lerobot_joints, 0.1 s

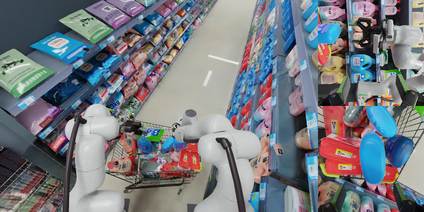R joints 10 22 0 -132 -9 156 -82, 528 -179 1032, 5 -5 -100, 98 22 4, 88. L joints 5 40 8 -116 -78 79 68, 504 114 1136, -7 -100 0, 0 0 100, 88. Camera -77 6 2151, 63 3 -78, 7 -100 2
{"right_j1.pos": 10.4, "right_j2.pos": 22.0, "right_j3.pos": 0.4, "right_j4.pos": -131.9, "right_j5.pos": -9.5, "right_j6.pos": 156.2, "right_j7.pos": -81.9, "right_grip.pos": 100, "left_j1.pos": 5.0, "left_j2.pos": 39.9, "left_j3.pos": 7.7, "left_j4.pos": -115.6, "left_j5.pos": -77.9, "left_j6.pos": 79.1, "left_j7.pos": 67.9, "left_grip.pos": 100}

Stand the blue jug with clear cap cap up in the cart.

{"right_j1.pos": 8.7, "right_j2.pos": 23.9, "right_j3.pos": 2.3, "right_j4.pos": -130.6, "right_j5.pos": -7.9, "right_j6.pos": 157.3, "right_j7.pos": -85.2, "right_grip.pos": 100, "left_j1.pos": 5.0, "left_j2.pos": 40.0, "left_j3.pos": 7.6, "left_j4.pos": -115.5, "left_j5.pos": -77.9, "left_j6.pos": 79.1, "left_j7.pos": 67.9, "left_grip.pos": 100}
